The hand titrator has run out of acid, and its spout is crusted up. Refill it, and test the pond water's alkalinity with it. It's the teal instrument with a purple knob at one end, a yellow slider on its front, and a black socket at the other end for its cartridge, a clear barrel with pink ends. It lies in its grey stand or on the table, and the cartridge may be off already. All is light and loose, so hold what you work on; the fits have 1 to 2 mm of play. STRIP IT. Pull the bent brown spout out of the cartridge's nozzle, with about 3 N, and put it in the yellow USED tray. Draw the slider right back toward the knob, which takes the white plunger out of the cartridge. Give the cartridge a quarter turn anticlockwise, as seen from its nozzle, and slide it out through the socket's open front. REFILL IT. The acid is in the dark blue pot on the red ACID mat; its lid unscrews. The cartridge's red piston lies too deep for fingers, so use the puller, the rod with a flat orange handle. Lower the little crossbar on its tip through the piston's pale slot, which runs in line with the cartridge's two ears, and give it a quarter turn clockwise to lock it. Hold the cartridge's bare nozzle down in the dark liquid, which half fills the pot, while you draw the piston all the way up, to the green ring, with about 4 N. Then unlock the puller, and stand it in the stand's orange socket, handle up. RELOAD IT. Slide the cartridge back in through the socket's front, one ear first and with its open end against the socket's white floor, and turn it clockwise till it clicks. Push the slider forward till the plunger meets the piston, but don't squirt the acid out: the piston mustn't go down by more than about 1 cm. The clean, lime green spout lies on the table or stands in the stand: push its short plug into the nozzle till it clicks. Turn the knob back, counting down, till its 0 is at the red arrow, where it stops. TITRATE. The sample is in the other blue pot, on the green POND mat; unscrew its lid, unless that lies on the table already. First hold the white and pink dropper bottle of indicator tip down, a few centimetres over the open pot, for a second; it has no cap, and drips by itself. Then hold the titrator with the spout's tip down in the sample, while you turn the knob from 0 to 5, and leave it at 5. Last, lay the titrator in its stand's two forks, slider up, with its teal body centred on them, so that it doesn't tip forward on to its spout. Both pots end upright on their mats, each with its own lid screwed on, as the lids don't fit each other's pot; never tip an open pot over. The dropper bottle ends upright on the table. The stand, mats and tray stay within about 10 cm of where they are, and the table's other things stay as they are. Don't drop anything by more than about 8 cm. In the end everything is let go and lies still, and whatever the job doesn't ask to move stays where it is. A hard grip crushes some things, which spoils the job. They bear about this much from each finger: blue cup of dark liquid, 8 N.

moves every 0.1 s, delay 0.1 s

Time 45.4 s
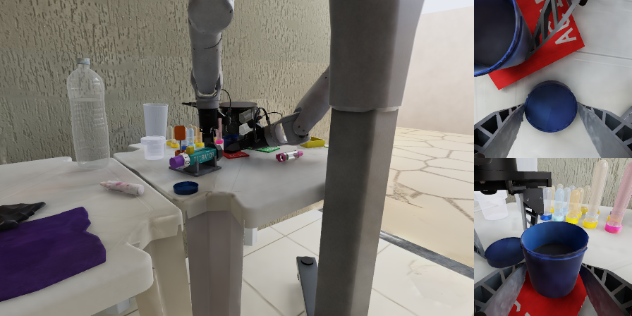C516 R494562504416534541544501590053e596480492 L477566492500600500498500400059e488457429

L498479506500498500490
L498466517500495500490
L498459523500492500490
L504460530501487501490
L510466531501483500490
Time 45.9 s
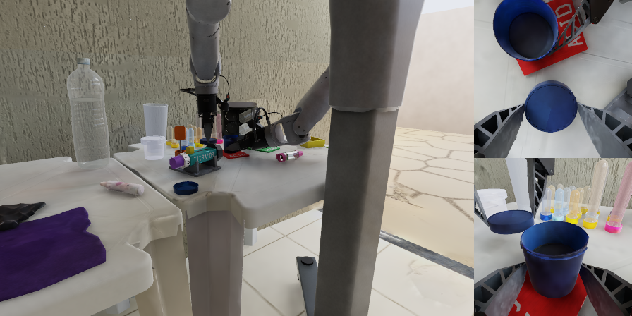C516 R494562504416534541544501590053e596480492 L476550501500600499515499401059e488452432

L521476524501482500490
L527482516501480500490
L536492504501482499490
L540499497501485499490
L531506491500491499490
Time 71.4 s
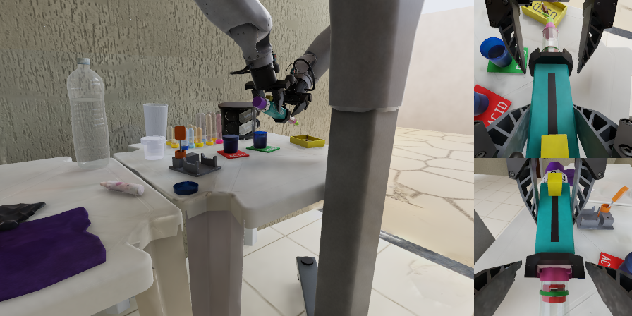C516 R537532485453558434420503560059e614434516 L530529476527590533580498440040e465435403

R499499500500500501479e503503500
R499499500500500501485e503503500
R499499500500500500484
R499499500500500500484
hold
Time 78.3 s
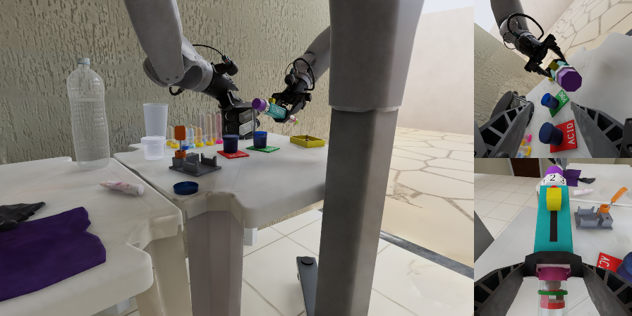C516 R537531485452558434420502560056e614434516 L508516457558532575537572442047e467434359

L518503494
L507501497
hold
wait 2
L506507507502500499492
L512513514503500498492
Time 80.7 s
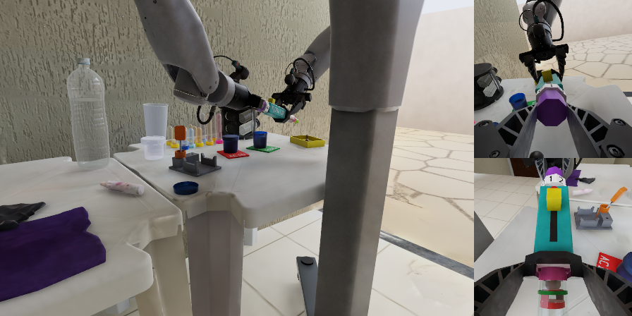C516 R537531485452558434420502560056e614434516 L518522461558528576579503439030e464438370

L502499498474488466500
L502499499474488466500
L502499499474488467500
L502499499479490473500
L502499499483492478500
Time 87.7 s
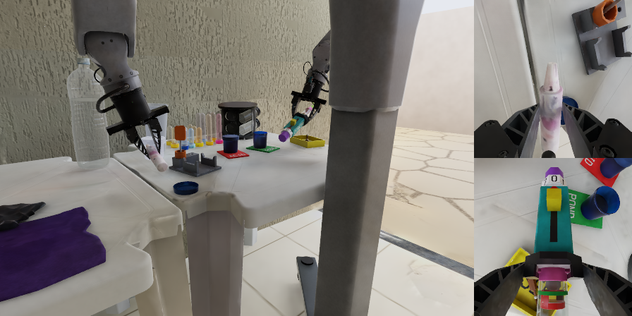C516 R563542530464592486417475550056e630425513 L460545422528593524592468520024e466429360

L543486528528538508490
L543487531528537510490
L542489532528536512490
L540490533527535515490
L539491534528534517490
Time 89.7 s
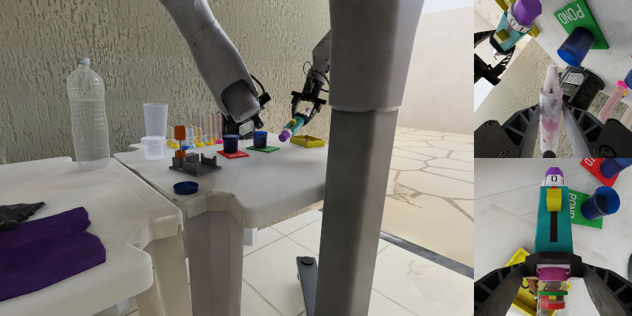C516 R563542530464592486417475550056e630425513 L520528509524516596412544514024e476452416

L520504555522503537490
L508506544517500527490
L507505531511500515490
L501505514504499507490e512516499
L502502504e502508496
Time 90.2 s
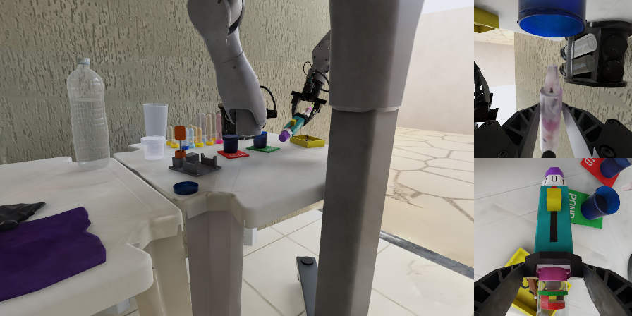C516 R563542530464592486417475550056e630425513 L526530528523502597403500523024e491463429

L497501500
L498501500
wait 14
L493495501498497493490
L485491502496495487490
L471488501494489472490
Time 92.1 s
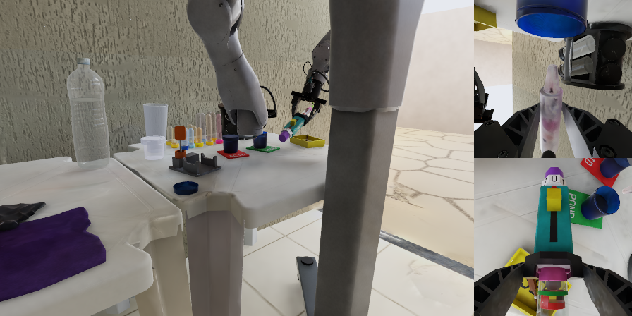C516 R563542530464592486417475550056e630425513 L522529528519503598402510519024e489465424

L460489500493484460490e478516457
L459493496495482455490e485525451
L458496492497480453490
L463499489499480454490
L466500488501480455490
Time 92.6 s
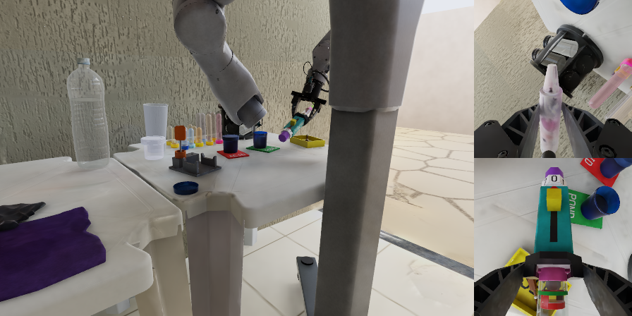C516 R563542530464592486417475550056e630425513 L501527525488508599446583487024e485474405

L468502486504480456490
L469502485507479456490
L472505483510479457490
L474505482512479458490
L476508481514478459490
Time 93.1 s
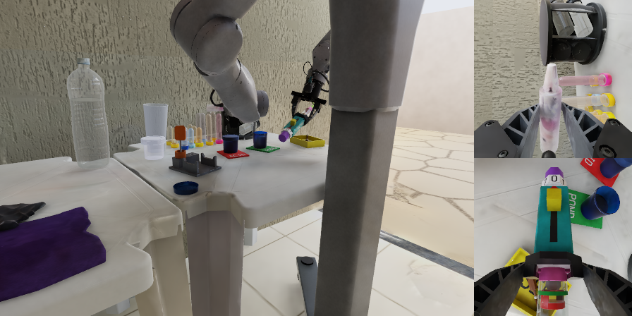C516 R563542530464592486417475550056e630425513 L484529517460513591526596498024e493485392

L478507481517477460490
L480510479519477461490
L480511478521477462490
L482514477524477464490
L482517475526476465490e530512496
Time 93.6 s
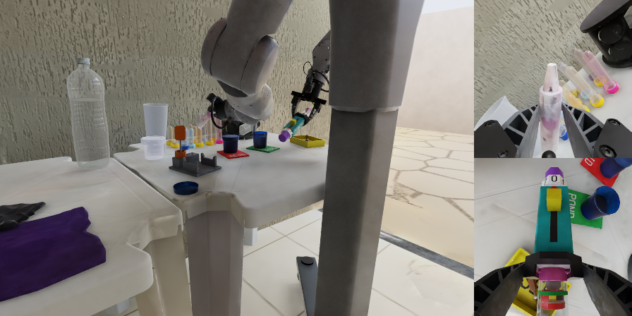C516 R563542530464592486417475550056e630425513 L474532508438516577569556545024e507494385

L486525472526476468490e529510500
L488528473527477472490
L495534480518485481490
L499535487509491490490
L501525495504496495490
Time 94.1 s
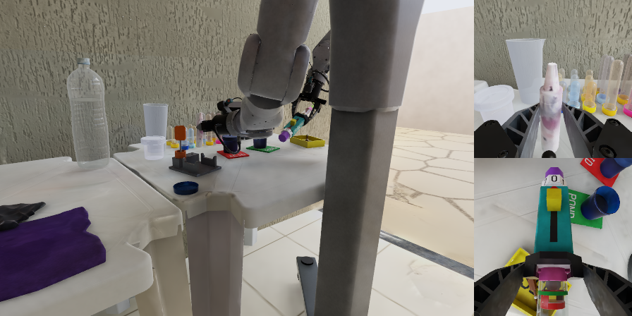C516 R563542530464592486417475550056e630425513 L469548496422519560561502579024e519498387

L502516500
L500505502
L501501502
L501499503500501500529
L501499503500501500529
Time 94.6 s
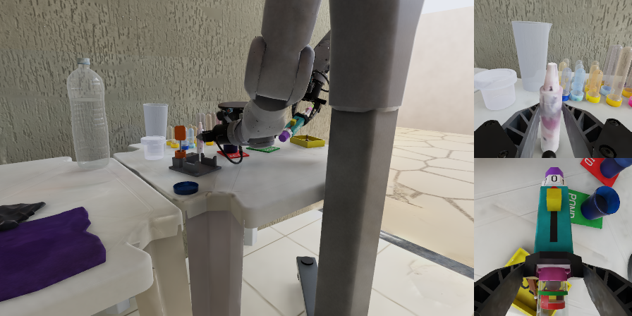C516 R563542530464592486417475550056e630425513 L469551495422520560561501579031e521498389

L500499502500500500520
hold
hold
hold
hold
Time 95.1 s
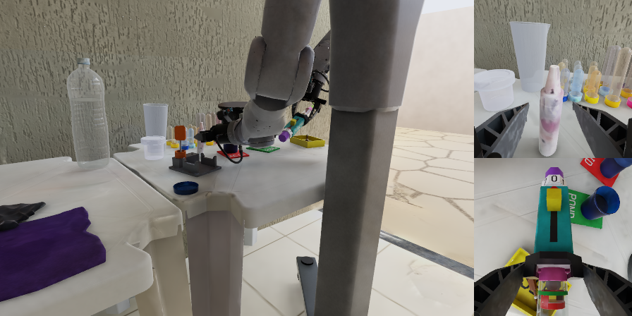C516 R563542530464592486417475550056e630425513 L469551496422520560561501579051e521498387

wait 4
L508498494
L515496489
L523493485497508501500
L527488483493515502500
L535484492488526503500
L543481505484535503500
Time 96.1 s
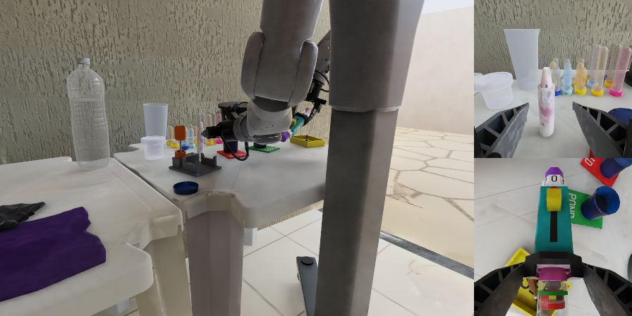C516 R563542530464592486417475550056e630425513 L481547491436526572576510564051e516496376

L548480510484537504506
L552481513486535504506
L555483515488532504500
L555485516489529503500e470487514
L557487516489526503500
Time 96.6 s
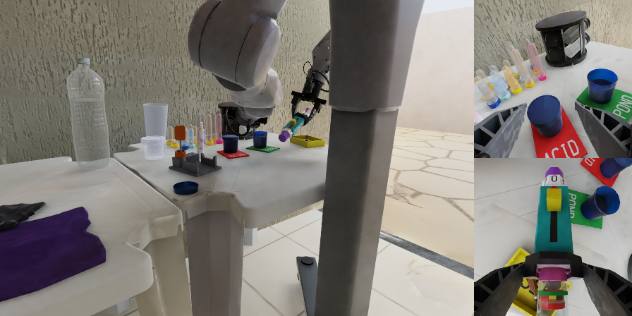C516 R563542530464592486417475550056e630425513 L509540497485547587597525504056e500489369

L556487517490524503500
L558489519492522502500
L558491520493521502500
L559495519493519502500
L558497520493517502500
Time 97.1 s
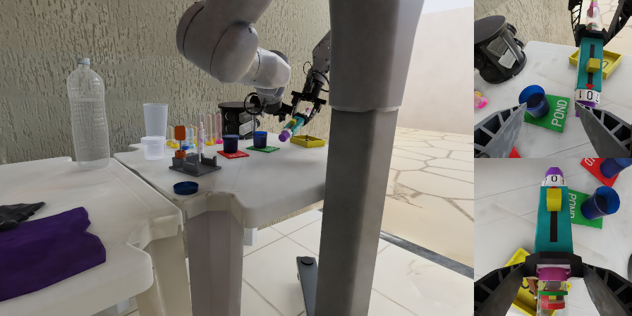C516 R563542530464592486417475550056e630425513 L538538505515562577589526462056e495488385

L547500518496512501500
L535503517498508501500
L518505508498504501500e503497519
L507500503e498497509
hold
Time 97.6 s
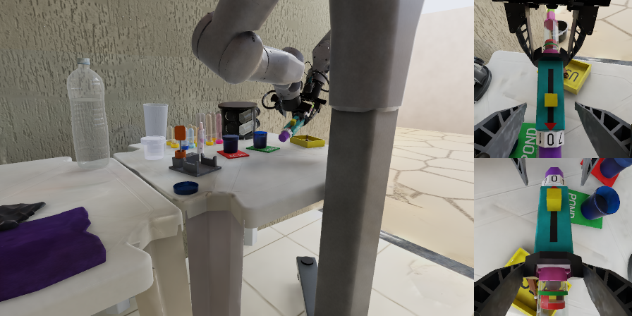C516 R563542530464592486417475550056e630425513 L552538512524566572583525450056e498488399

hold
hold
L502506505500500500493
L504512511500500500493
L507517517
L508519520
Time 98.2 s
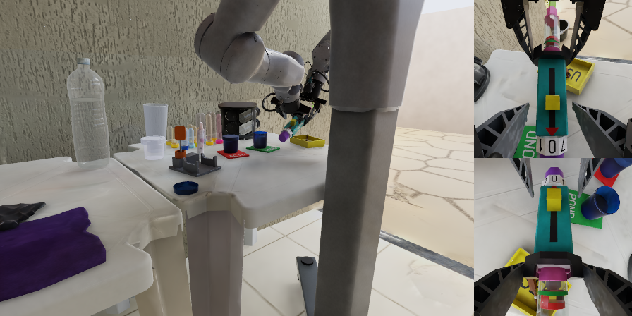C516 R563542530464592486417475550056e630425513 L553543515523566572583525450050e500488402

L507517518
L506513515
L504506508
L503501503
L502499500500501500460
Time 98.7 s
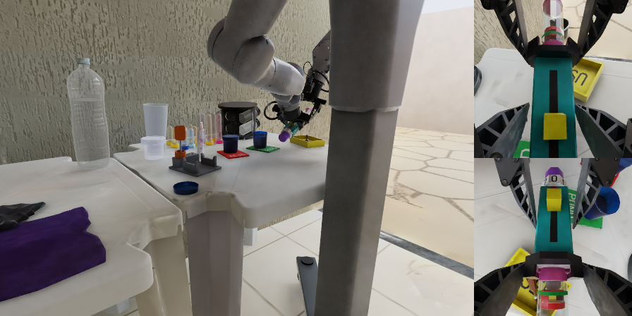C516 R563542530464592486417475550056e630425513 L555548521523566572583525450050e504488408

L502500500500501500460
L501499501500500500460
L501499501500500500460
L501499500500500500460
hold
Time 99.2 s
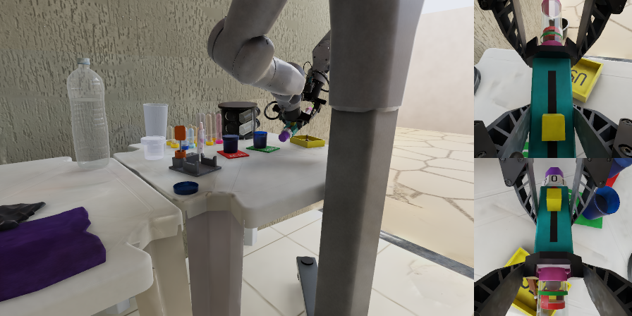C516 R563542530464592486417475550056e630425513 L555548521523566571583525450040e504488408

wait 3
R500500500500500500518
R500500500500500500518
R500500500500500500514
hold
hold
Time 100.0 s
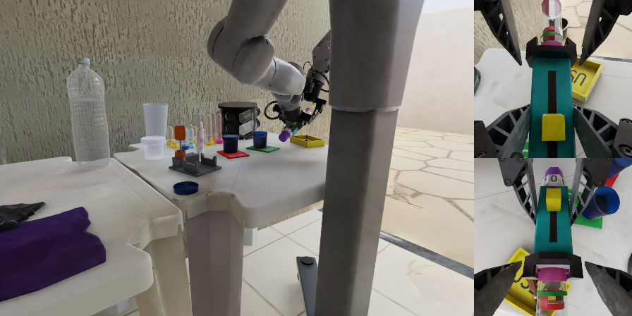C516 R563542530464592486417475550073e631424512 L556548521523566571583525450040e504488408

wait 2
R504491501
R507483503
R509468507501498501500
R510458508502496501500
R499448510508486503500
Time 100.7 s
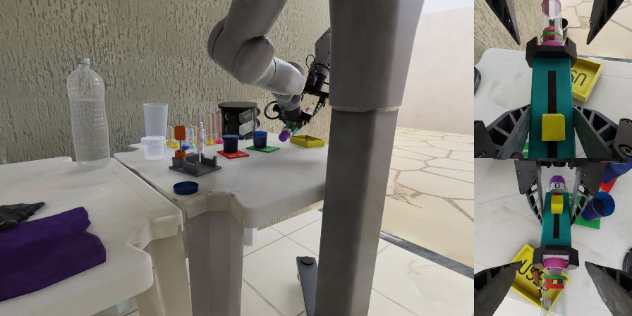C516 R567532531465593485415476546073e637421510 L556548521523566571583525450040e504488408

R489443510514475505500
R483443507517468505500 L499498499503507506490
R482446504517466505500 L498495498506514513490
R482451501517464504500 L493491495509523521490
R483455500518464503500 L491487493512528526490
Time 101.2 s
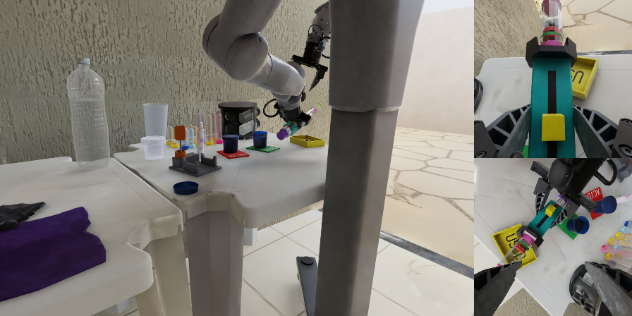C516 R561506533467594491407466484073e644415506 L556546520527564572567542438040e498483410

R483459498517464503500e504497497 L487484491514529528490
R484461496517463502500e502498498 L487482488514530528490
R486466494516464502500 L486480487514529528490
R486467493516464501500 L484478487515528529490
R486469492516463500475 L485476486516527529490
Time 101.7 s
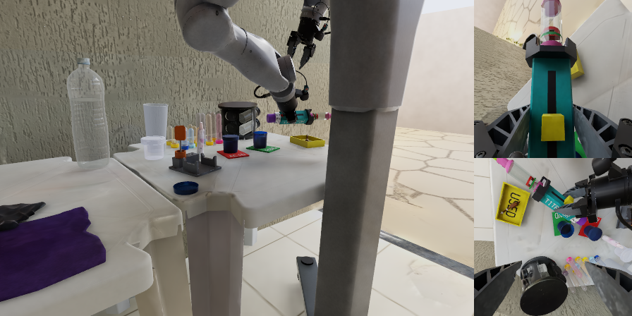C516 R553486531468595498447480418068e644409504 L551535513534559573492579439040e481464413

R487472491515463499475 L484474486516527528490
R491471492518461497485e487459491 L484473486517527528490e477452503
R490469492519459497500e490469491 L482472487518526529490e481450502
R490473488518459497500 L484472488518526529490
R490476488517459496500 L484471489519525528490
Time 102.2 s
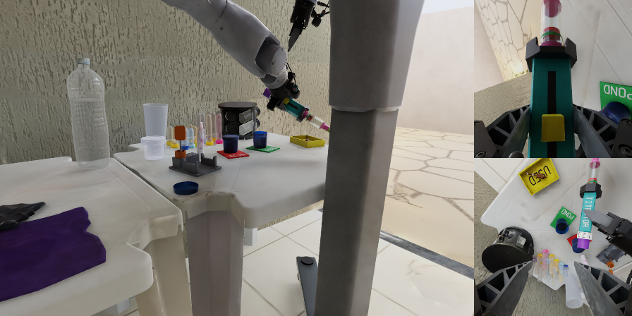C516 R548475527470595504506506400048e639396501 L546522507541555572436574480040e472445414

R491480487515462496500e485464484 L484471490519524528490
R492482488515463495500e486466483 L484472491520524528490
R495484488516463494500 L485472494521524528490
R493486486516463494500 L485473495521523528490
R494491484515463494500 L487474497521522527490
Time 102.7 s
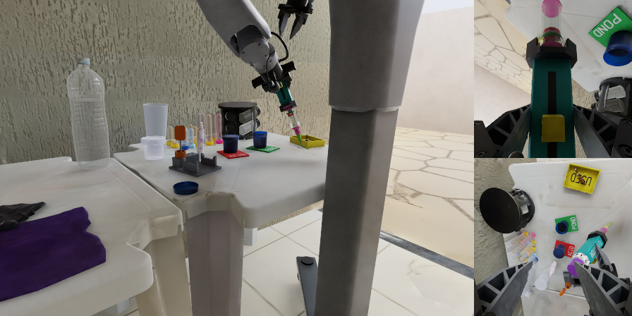C516 R543466520473596510569527433048e634384495 L541508502548551572412530537040e469425413

R494492483514463494500 L488474499522522527490
R496497482514463493500 L489476503523521527490
R496500480514463492500 L490477507523520526490
R498507482510472494500 L492477520515513517490
R499511487507481496500 L492476533508505509490
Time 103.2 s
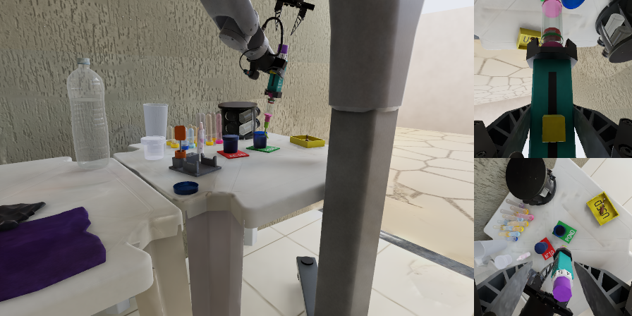C516 R541466511475595517597526497048e631378491 L537496506553546571432474568040e472412415

R501508493503491498500 L497483538504501504490
R501504497 L501492536
L502498521
L499499508
L497499502
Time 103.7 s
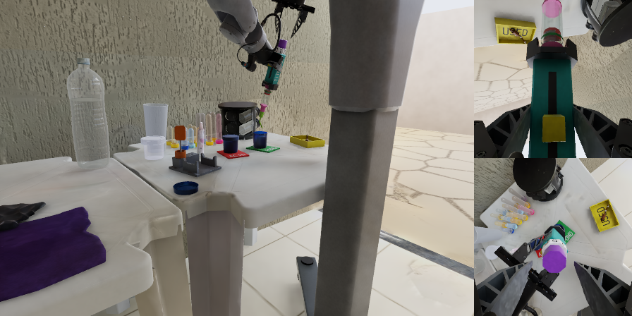C516 R541468509475595517597525502048e630378491 L538493516553546571433471568040e475410420

L497499502
L497499502
L497499502
L497499502
L498499501
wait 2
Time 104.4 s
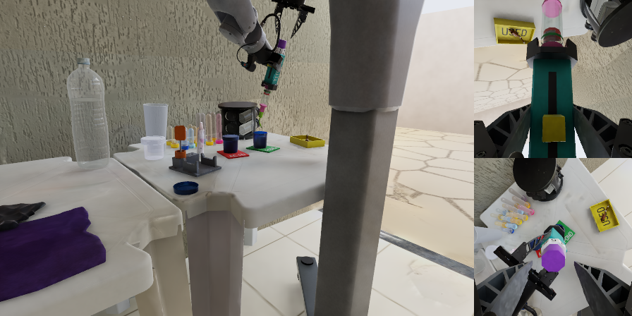C516 R541468509475595517597525503048e629378492 L537493517552546572433470568040e475411420

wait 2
R500506499 L500506501
R500512499 L499511501
R501517498 L500516500
R501517499 L501517500
R501517499 L502517499
R500517500 L502517499
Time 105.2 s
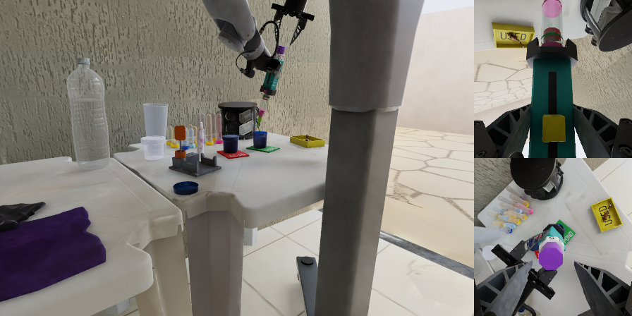C516 R540475509475595518597525503048e627379493 L537499517552546572432470567040e475415422

R500518500 L502517499
R501518499 L501517499
R501517499 L501517499
R500517500 L502517500
R499517501 L502511499
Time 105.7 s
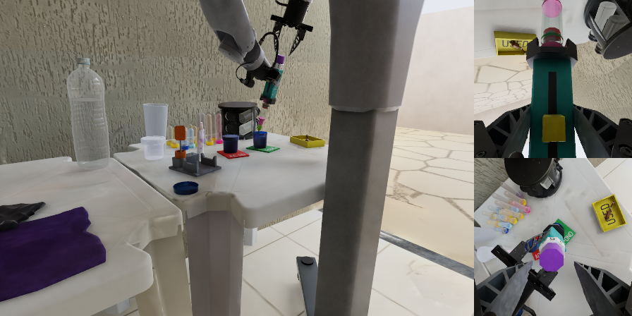C516 R540484509475595517597525503048e623381497 L537507517552546572432470567040e476419424

R498516502 L502505499
R497515503
R497515503
R499510502 L502501499
R500504501e494498499 L502500499
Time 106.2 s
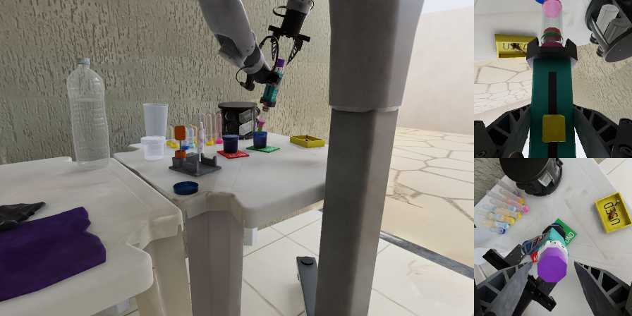C516 R539490510475595517597525503048e619383499 L537508517552546572432470568040e476421425

R500500501501500499474e496497498
R500499501501500499474
R499498500500500500485
R500499500500500500492
R500499500500500500492
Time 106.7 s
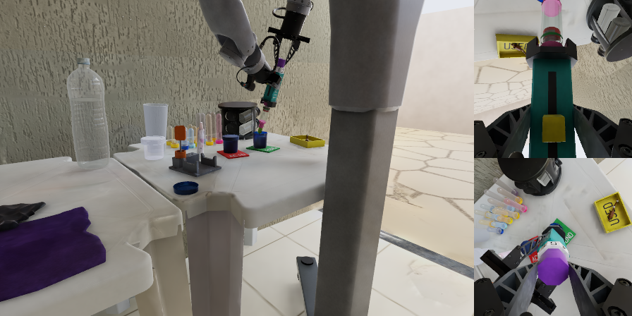C516 R539490510476595517597524503030e618383499 L537508517552546572433470568040e476421425

R500499500500500500492
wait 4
R500500500498510502490
R500500500495520504490
R500501500492529505490
R500501500491536507490
R499501500490538507490
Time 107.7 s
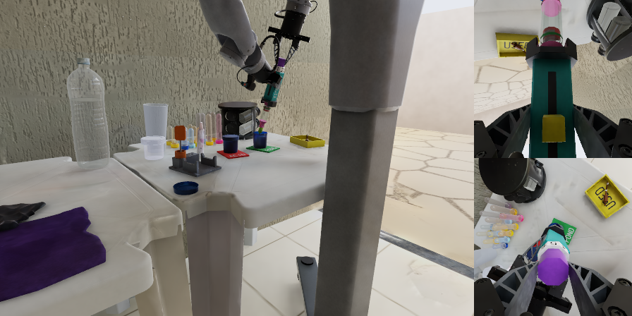C516 R539490510476595518587529461030e620386501 L537507517553545572433470568040e476420425

R499501499490537507490
R499501499490538507490
R500501499490538507490
R500502499490537508490e507518508
R500502499490538508490e504510504
